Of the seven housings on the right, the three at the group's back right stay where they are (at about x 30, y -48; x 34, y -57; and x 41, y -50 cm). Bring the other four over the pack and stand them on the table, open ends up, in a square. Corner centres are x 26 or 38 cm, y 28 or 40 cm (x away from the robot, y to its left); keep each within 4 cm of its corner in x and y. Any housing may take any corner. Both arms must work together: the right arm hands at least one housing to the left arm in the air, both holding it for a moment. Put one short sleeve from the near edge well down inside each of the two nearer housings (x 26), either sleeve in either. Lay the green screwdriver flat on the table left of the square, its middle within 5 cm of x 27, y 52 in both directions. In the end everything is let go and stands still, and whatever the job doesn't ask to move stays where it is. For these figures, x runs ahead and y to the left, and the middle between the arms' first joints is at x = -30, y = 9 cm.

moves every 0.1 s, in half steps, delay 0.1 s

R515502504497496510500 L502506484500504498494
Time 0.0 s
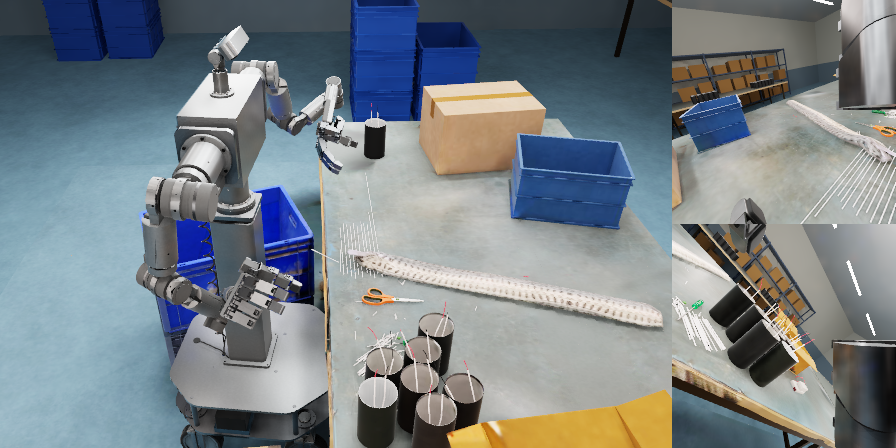C535 R467769543593534488512501599162e394765550 L515769762593535489502466406168e459760788

R529506509496494521500 L502512466502506496494
R554506514492488537485 L504524427503514490500
R577510519488482554485 L506534393502520484500e471518477
R587506524489478560484 L504538381502522486500e473514479
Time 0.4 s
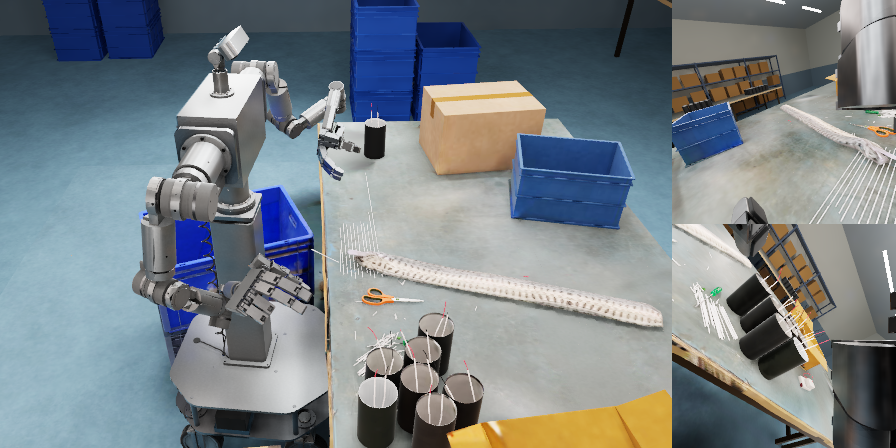C535 R479771545580560492503510599148e395764542 L518773748594527482491468406164e458762784

R594508525485480564488 L502542381504524485500
R592508526487480562480e519488459 L503540383504524485500
R589506524489480560483 L505536383504522485500
R597510521488476552495 L504536377504524483500
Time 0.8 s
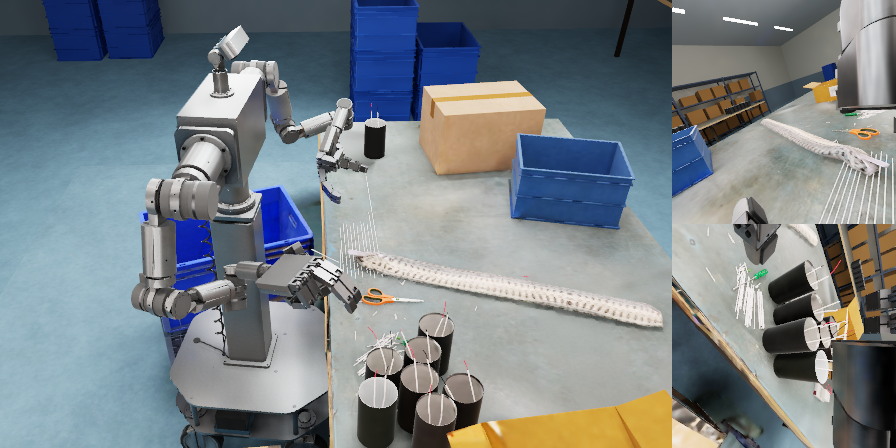C535 R498774551542590492481517597119e401761531 L520782723593517467472473408164e456764777

R607512524489472546500 L501538371502526482500
R622516514487468542500 L487532375502524484493
R633518515488462536500 L472526380502520486493
R638522510484460534500 L459522388502520486489
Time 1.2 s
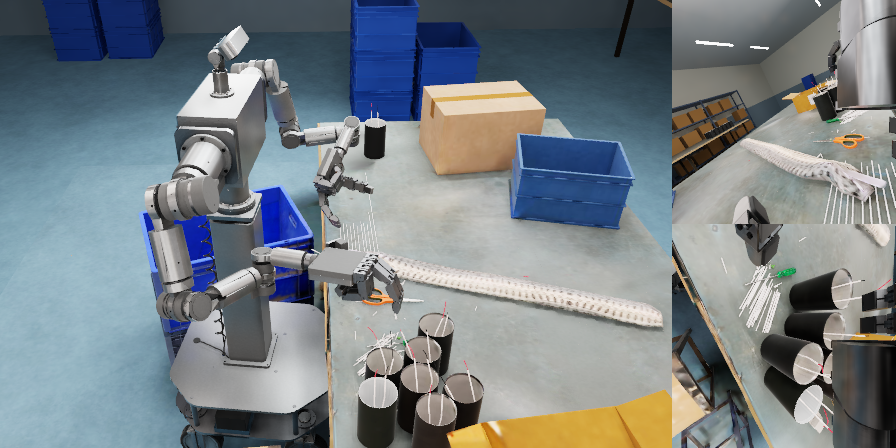C535 R524778555513599489452516586119e418757527 L518788697587506452454480414157e457764766

R646524509484458534500 L447518389502520486491
R640516506488462532500 L445514390502520486485
R628518507488466532500 L445514388502520486488
R595510505490476521500 L459510420501514490500
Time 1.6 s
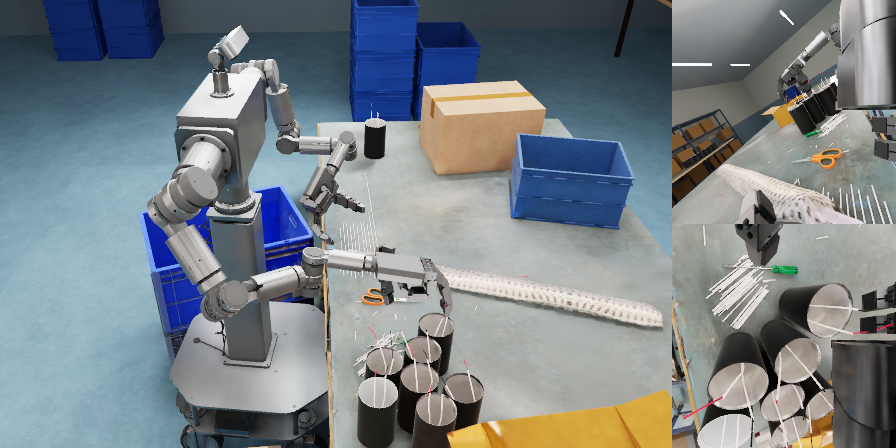C535 R553785556491597477425509565119e439747525 L508792673580498440440488421136e455764757

R561502505495486513500 L472506453500508496500
R529504505497494506500 L485504478
R508498499 L493502495
R500502504
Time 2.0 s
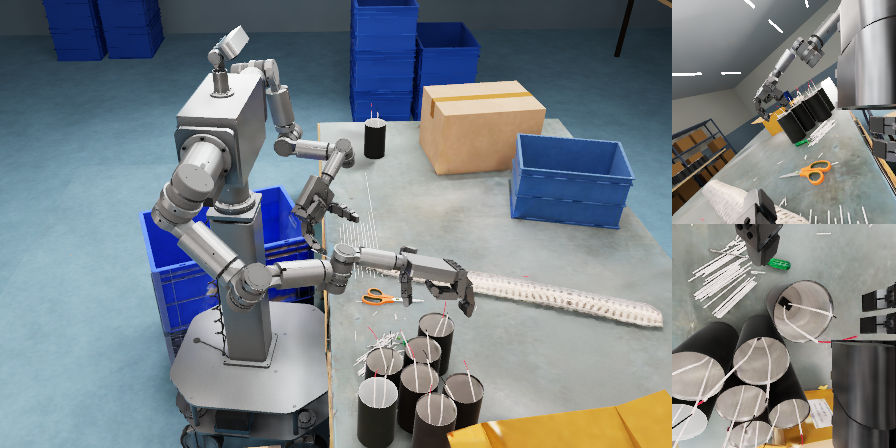C535 R561785557488596473420506560119e450740528 L504793667577497437437489423136e454763753

R500502504
R498502504
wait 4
R502510496
R503518494
R503532488
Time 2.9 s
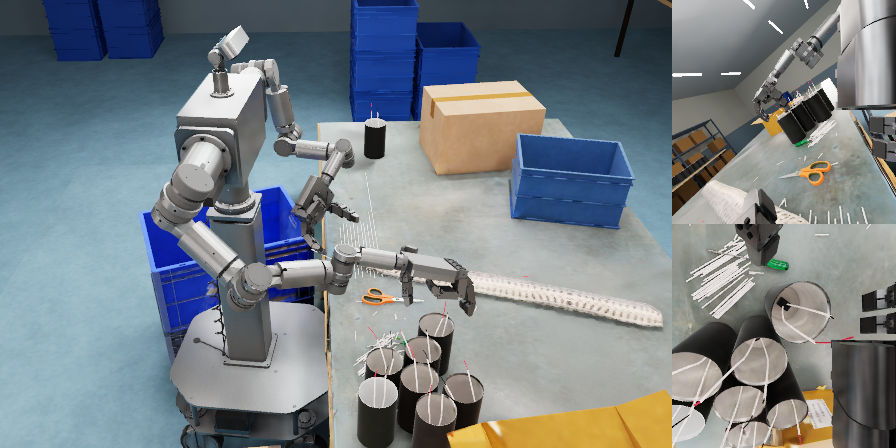C535 R562786556488596474420507560119e450741530 L504793667577497437437489423136e454763753

R504548481
R504552481
R504548483
R507530489502500502480
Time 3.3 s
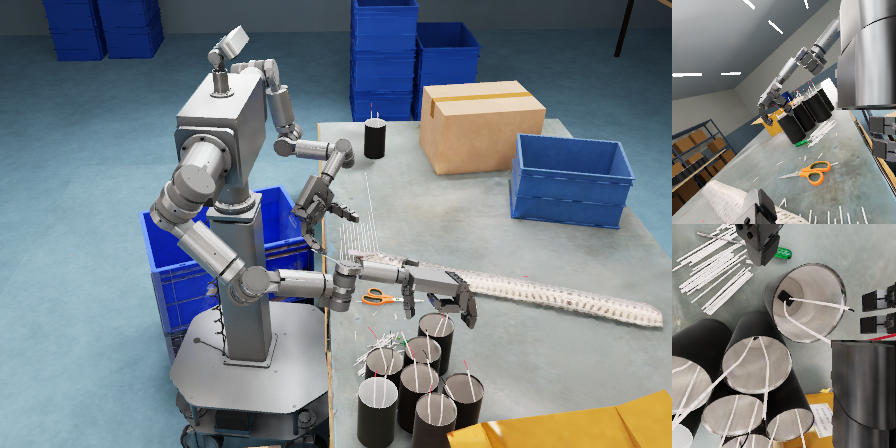C535 R563796552489596473420508560119e448747535 L504793667577497437437489423136e454763753

R509516493502500502480
R508506499502500500470
R507502505502500500476
R504498504500500500476
